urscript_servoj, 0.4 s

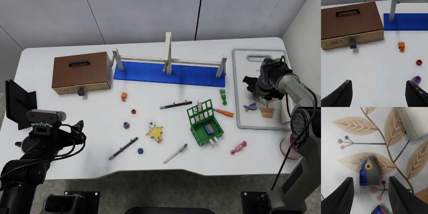R joints -3 113 -72 -15 41 40, 405 -347 46, 23 -16 -96, -54 -84 0, 38. L joints 1 40 -31 -3 37 9, 223 291 222, 74 -8 -66, -11 -99 0, 61. Camera 3 -5 844, 40 4 -92, 0 -100 -4
servoj([-0.0527, 1.9671, -1.2536, -0.2632, 0.7140, 0.6974]) # right
rq_move(157) # right
servoj([0.0178, 0.6978, -0.5442, -0.0497, 0.6498, 0.1630]) # left
rq_move(99) # left

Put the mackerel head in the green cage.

servoj([-0.0631, 2.0130, -1.2341, -0.2818, 0.6287, 0.7073]) # right
rq_move(154) # right
rq_move(102) # left
